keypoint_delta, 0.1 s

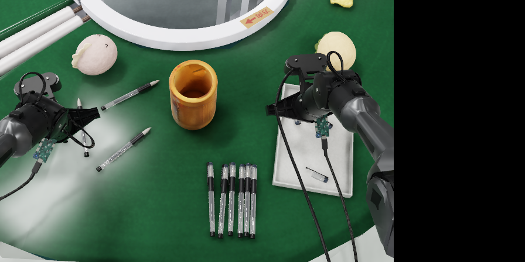R 227 818 460, -4 95 32, -99 0 -12, 25. L -262 825 418, -13 93 35, -93 1 -37, 20. Camera 850, 2 89 45, 100 -2 0

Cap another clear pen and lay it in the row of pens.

R500513501505500497496500496 L500506500495500499504501502
